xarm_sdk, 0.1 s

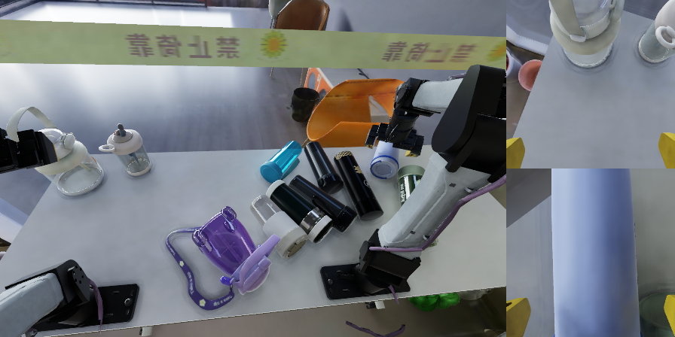R 360 -533 79, 17 -38 -91, -59 -78 21, 94. L 189 385 242, 49 21 -85, 36 -93 -3, 93. Camera -95 -5 542, 64 -10 -76, -10 -99 5
right.set_servo_cartesian([359.8, -533.4, 79.1, 166.9, -20.7, -32.4])
right.set_gripper_position(850)
left.set_servo_cartesian([189.0, 385.0, 242.2, -178.2, -32.2, 20.2])
left.set_gripper_position(840)

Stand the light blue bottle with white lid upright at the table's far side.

right.set_servo_cartesian([366.6, -545.7, 59.1, 166.4, -21.9, -32.4])
left.set_servo_cartesian([185.4, 377.8, 235.6, -179.9, -29.3, 20.5])
left.set_gripper_position(843)
